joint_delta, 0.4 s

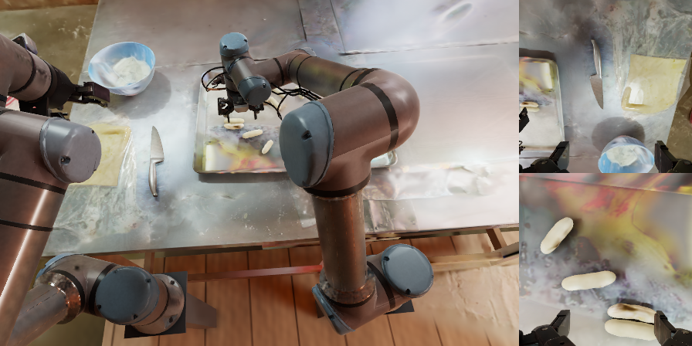R joints 110 -59 90 -120 -90 18, 567 37 63, 0 -1 -100, -4 100 -1, 87. L joints 72 -126 113 -102 -81 -14, 373 371 405, 46 2 -89, 1 100 3, 87. Camera -108 19 927, 47 -3 -88, -8 -100 -1

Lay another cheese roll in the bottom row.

R482455583462499375501
